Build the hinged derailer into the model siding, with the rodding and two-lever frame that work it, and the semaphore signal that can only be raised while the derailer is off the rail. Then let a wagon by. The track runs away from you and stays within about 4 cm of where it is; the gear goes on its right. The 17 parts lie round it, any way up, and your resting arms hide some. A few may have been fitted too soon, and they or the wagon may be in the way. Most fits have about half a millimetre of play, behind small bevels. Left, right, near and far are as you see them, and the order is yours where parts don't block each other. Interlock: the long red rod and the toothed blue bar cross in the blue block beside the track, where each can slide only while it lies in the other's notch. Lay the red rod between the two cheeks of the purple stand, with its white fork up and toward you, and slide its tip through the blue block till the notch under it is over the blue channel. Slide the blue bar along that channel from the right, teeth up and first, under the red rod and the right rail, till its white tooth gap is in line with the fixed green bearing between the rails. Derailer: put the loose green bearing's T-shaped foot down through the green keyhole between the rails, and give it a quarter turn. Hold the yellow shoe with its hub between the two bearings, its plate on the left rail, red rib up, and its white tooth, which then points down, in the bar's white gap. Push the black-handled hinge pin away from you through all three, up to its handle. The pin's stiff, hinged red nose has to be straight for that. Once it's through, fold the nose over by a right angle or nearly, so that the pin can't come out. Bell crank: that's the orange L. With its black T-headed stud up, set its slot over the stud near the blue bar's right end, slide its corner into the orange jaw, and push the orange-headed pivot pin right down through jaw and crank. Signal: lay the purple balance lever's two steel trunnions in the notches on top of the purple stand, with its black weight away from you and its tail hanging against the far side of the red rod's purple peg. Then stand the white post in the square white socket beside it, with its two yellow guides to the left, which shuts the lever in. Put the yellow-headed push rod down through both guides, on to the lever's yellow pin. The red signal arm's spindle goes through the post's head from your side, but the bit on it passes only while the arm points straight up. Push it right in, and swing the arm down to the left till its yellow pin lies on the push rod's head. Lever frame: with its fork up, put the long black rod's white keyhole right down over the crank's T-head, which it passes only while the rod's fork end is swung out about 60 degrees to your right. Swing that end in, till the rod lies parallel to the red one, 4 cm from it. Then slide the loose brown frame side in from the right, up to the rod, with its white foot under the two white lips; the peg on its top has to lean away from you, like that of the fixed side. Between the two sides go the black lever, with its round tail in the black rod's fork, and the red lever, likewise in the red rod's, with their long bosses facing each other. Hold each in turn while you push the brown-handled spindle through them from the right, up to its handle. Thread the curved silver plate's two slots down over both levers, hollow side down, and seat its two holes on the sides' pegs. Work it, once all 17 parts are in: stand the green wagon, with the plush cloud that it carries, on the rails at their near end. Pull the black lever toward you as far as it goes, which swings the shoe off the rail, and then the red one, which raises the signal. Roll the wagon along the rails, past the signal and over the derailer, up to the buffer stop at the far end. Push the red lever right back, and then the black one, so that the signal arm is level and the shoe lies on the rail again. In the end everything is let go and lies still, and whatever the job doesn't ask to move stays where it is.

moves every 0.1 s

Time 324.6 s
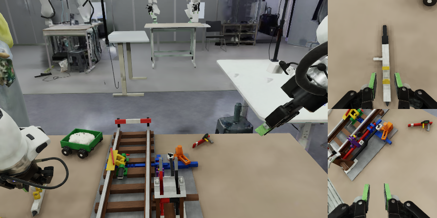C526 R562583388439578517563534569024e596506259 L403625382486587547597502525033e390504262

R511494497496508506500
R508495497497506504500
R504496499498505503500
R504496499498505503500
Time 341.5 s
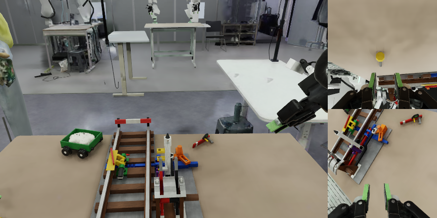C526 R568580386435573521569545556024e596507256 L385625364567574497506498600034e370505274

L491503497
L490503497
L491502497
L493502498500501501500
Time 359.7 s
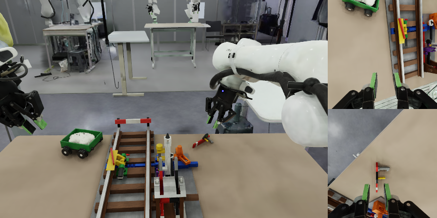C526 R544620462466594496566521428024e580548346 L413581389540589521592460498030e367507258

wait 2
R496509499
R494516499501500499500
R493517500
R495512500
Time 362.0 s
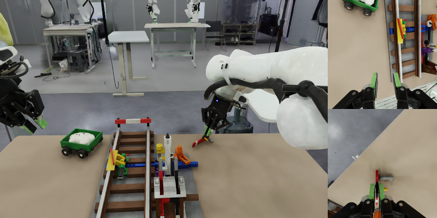C526 R540628461467594497566520428005e578548346 L415579389543588520590456501024e367507259

R497472495501501501495 L512491503496498493492
R493479487503504502495 L514490505495497491500
R489486481505507503495 L521485504492495487500
R484479474506507504495 L526482505490494484500
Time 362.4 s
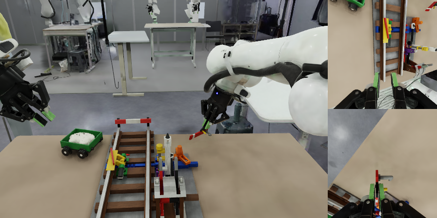C526 R536618456464593504560526425005e578536338 L422574390555582515581443512020e366507262

R485475473506507505495 L525482506490494485500
R486480476506508505495 L525482505490495485500
R487483476506508505495 L524482505490496486500
R484479475506507505495 L524482506490496486500
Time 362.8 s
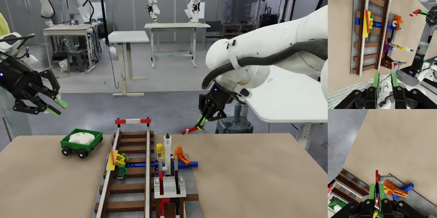C526 R530608447459590515550536421005e579522323 L432567391571570509566430527020e367506268

R485478476506507506495 L525481506489496486500
R487480476505507506495 L524482506489496486500
R487481476505507506495 L524481506489496486500
R486479476505507506495 L525481506488497486500
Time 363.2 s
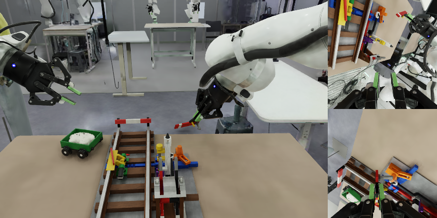C526 R524599437453584526538546420005e581513310 L442559393583555504548424544020e369505274

R486479476505507506496 L524481506488497486500
R486479475505506506496 L524482507488498486500
R486480476505506506496 L525482506488498486500
R486480476505507506496 L523482506488499486500
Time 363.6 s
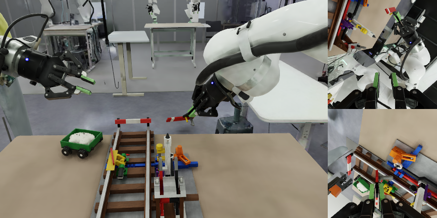C526 R518589428449578536526554420005e584508297 L452552395593537499531426559020e372504280

R486479476505507506496 L522482506488499487500
R486479476505506507496 L525489504492499491500
R487479476505506507496 L528496503496499495500
R488480476505506507496 L531502501
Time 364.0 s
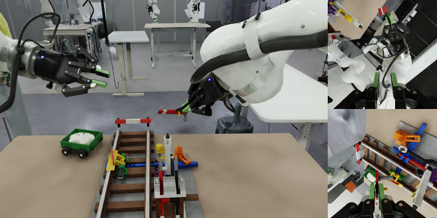C526 R512580418445570546513562422005e587505286 L463549396596527496522429567020e375504284

R486480475505506507496 L530507501
R486479476504506508496 L518505502
R487479477504506508496 L506501502
R487479477504505507496 L497497502
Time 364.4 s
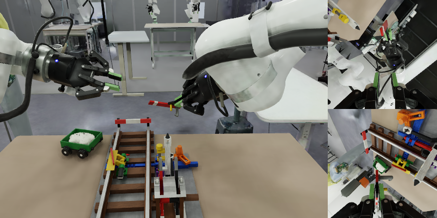C526 R506570409442560555499567425005e590505276 L469550396596526497521429567020e377504286

R487479476505505507496 L499498500
R493489485503503505496
R495491488502503504496
R496490489502503504496
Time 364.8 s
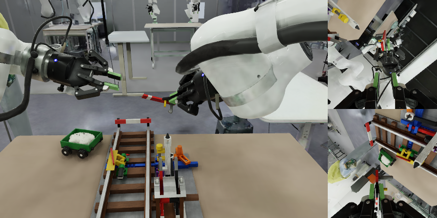C526 R502564403440553560490569428005e592505272 L469550396596526497521429567020e377504286

R492485485503503505496
R495493488502502503496
R499497494502502502496
R498495495
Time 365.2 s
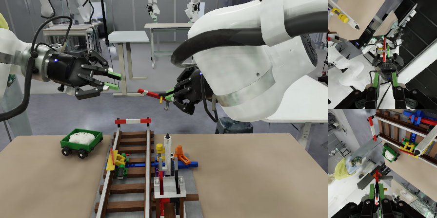C526 R500561399439549563485570431005e594505270 L469550396596526497522429567020e377504286

R496493493502501502496
R498494494501501502496
R499496495
R498495495501501502496
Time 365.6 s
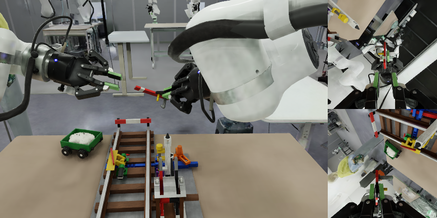C526 R498558396439546564482571432005e595505269 L469550396596526497522429567020e377504286

R498496495
R498497495501501501496
R500498498
R501499499
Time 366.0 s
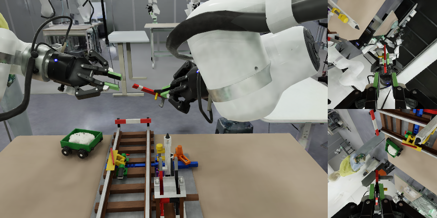C526 R497557395439545565480571432005e596505269 L469550396596526497522429567020e377504286

hold
hold
hold
hold
hold
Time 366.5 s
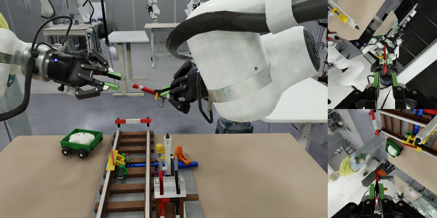C526 R497557395439545565480571432005e596505269 L469550396596526497522429567020e378504286

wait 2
L510503500
L520506499
L517506500
L514504501
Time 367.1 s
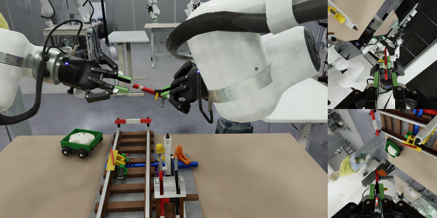C526 R497557395439545565480571432005e596505269 L475552396596526496522429567020e380504288

L511502500
L514504499
L513504500
L508502501
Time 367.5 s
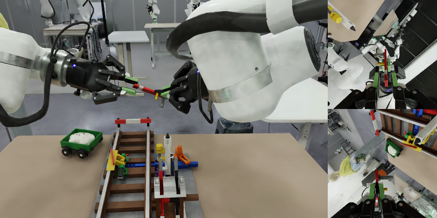C526 R497557395439545565480571432005e596505269 L480553396596526496522429567020e382504289

L507501501
L508502500
L506502500
L505502500
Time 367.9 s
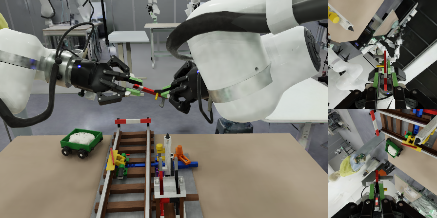C526 R497557395439545565480571432005e596505269 L483554395596526496522429567020e383504289

L505502500
L506502500
L504501501
hold
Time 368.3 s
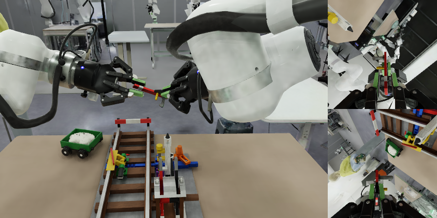C526 R497557395439545565480571432005e596505269 L485554396596526496522429567020e384504290

L500499500500499499479
L499500500500499499479
L499501500500500500481
L499500499500500500490
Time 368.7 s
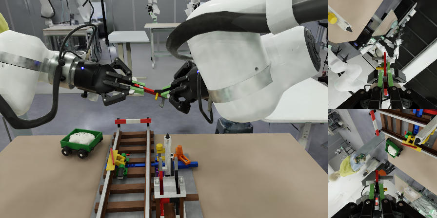C526 R497557395439545565480571432005e596505269 L485554396597525497521429567006e384504290

L499500500500500500494
L499500500500500500494
L499500500500500500494
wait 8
R501500500500500500514
R501500500500500500514
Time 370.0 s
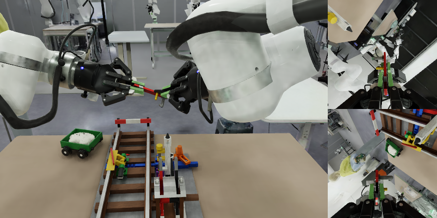C526 R498557395439545565480571432010e596505269 L484554396597525497521429567006e384504290

R501500500500500500513
R499499499500500500505 L503500498
R506494491 L502500498
R513490484
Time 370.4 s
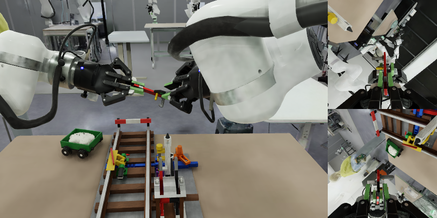C526 R499556394439545566480571433019e597505266 L484555396597525497521429567006e384504290

R517489479
R513491483
R509494490
R505497495
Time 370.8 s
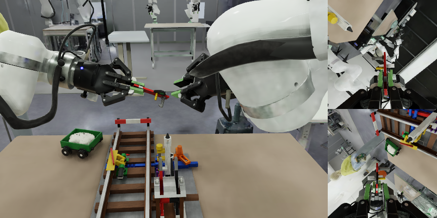C526 R505552387439545565480571433019e600508255 L484555396597525497521429567006e384504290

R505497494
R504496494
R505495493
R504496494
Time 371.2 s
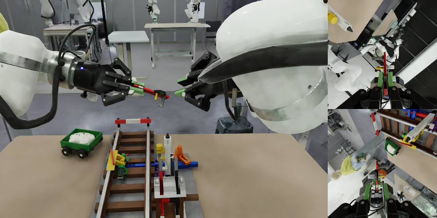C526 R507550385439545565480571433019e601509250 L484555396597525497521429567006e384504290

R504498495
R504497495
R504497495
R502498496
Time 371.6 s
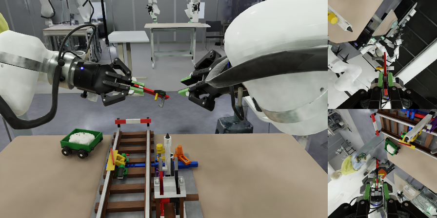C526 R508549383439545565480571433019e602510247 L484555396597525497521429567006e384504289

hold
hold
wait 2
R509504501499498496500 L502501499505501504494
R519510502498496491500 L503502498510503507494
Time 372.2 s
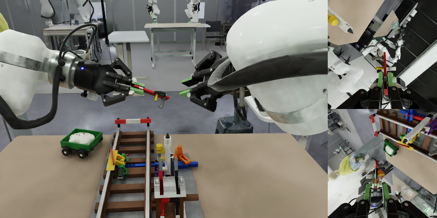C526 R510551384440548564484571432019e601511245 L485555395596529497524426563006e384504289

R529515501496495487500 L504502497513505510494
R530514500496494486500 L503503498514506511494
R530515500496494486500 L504504498515506511494
R530515501495493486500 L504503497515506511494
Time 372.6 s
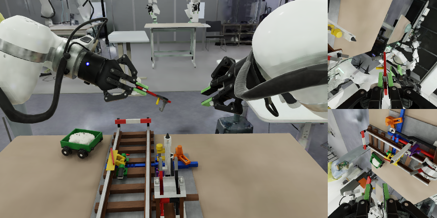C526 R523558384446563556505569427019e598513240 L487556394590544497540420544006e384504288

R529514501495492486500 L503505497514507511494
R529512502495492487500 L503504498514508511494
R529514502495492488500 L504504498513509511494
R529515502495491488500 L504505498513509511494
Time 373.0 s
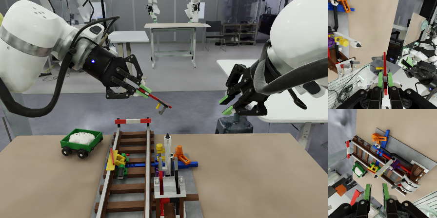C526 R536565384454577545527560425019e596512241 L488558392582558497557421521006e385504288

R529514502495491488500 L504505498513509511494
R529513502494491488500 L503504499512509511494
R528514502494491488500 L504504499511510512494
R529514503494490489500 L504505499511511512494
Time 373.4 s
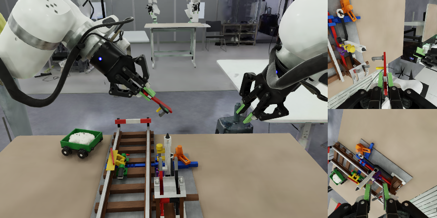C526 R548571385465588533547547425019e594510246 L490559391571571497570429498006e387504288

R529514503494490490500 L503505498511512512494
R529513502493490490500 L502504498510512511494
R528513502493489490500 L502504498509512511494
R528513502493489490500 L503504499509513511494
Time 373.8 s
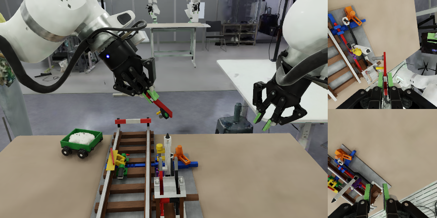C526 R561578385475595519564531430019e593507254 L492560390558581497578443474006e391504290

R527513503493490492500 L504505498509513512494
R524511503494491493500 L503504499509513512494
R512505502497495496500 L503504499508514512494
R502500501 L502504499507514511494
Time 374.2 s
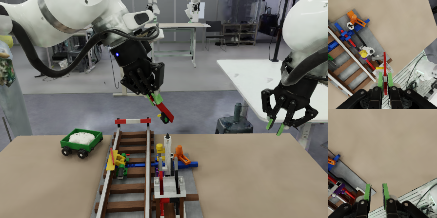C526 R569582386482598511572520434019e593506261 L494562389544590498578461451006e396505292

R497498499 L502504499506514512494
L502504498506514512494
L502503499505514512494
L502503499504515511494
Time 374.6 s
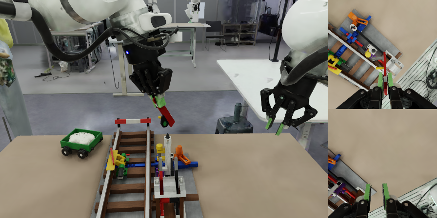C526 R569581386482598511573521434019e593506260 L495563387529596498570478432006e403506295

L502503499504515512494
L503503499504515512494
L503503499503515512494
L502504499502515512494
